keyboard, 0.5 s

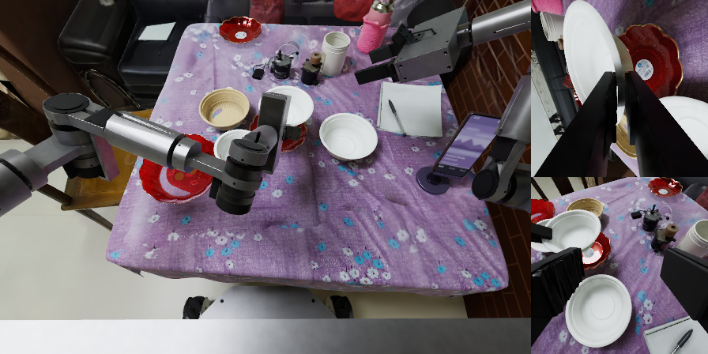R 229 380 482, -64 66 38, 53 2 85, 72. L 32 474 395, 19 67 72, -17 74 -65, 7. Base. Head 0 62. Camera 602, 0 88 47, 100 1 0

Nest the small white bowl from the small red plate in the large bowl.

R> x1 L> d81 r1 s8 k3 e13 j3 x7
